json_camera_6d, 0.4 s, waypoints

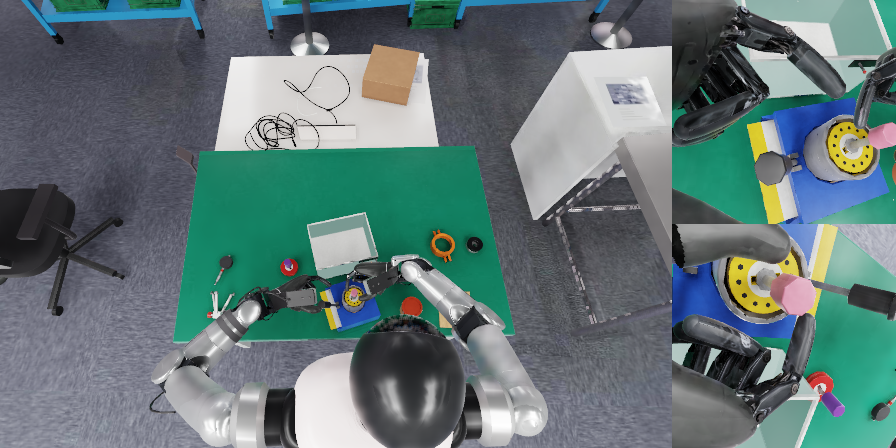R 58 218 1112, -50 85 18, -79 -53 30, 38, tips 35 130 115, 45 142 146, 30 99 79, 7 105 80, -18 110 73. L -40 213 1040, 80 57 18, -28 63 -72, 77, tips 92 -97 125, 94 -157 139, 48 -91 76, 27 -99 79, 11 -103 74. Camera 1287, -2 -42 -91
{"right": {"position": [0.058, 0.218, 1.112], "rotation": [-0.347, -0.010, -0.938, -0.791, -0.534, 0.298], "gripper": 0.038, "thumb": [0.035, 0.130, 0.115], "index": [0.045, 0.142, 0.146], "middle": [0.030, 0.099, 0.079], "ring": [0.007, 0.105, 0.080], "little": [-0.018, 0.110, 0.073]}, "left": {"position": [-0.040, 0.213, 1.040], "rotation": [0.522, -0.526, -0.671, -0.285, 0.634, -0.719], "gripper": 0.077, "thumb": [0.092, -0.097, 0.125], "index": [0.094, -0.157, 0.139], "middle": [0.048, -0.091, 0.076], "ring": [0.027, -0.099, 0.079], "little": [0.011, -0.103, 0.074]}}

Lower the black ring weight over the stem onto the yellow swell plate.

{"right": {"position": [0.075, 0.194, 1.078], "rotation": [-0.387, -0.023, -0.922, -0.752, -0.571, 0.329], "gripper": 0.048, "thumb": [0.035, 0.129, 0.117], "index": [0.045, 0.143, 0.147], "middle": [0.030, 0.099, 0.079], "ring": [0.007, 0.105, 0.080], "little": [-0.018, 0.110, 0.073]}, "left": {"position": [-0.040, 0.212, 1.040], "rotation": [0.522, -0.526, -0.671, -0.284, 0.635, -0.719], "gripper": 0.083, "thumb": [0.092, -0.098, 0.125], "index": [0.094, -0.156, 0.139], "middle": [0.048, -0.091, 0.076], "ring": [0.027, -0.099, 0.079], "little": [0.011, -0.103, 0.074]}}
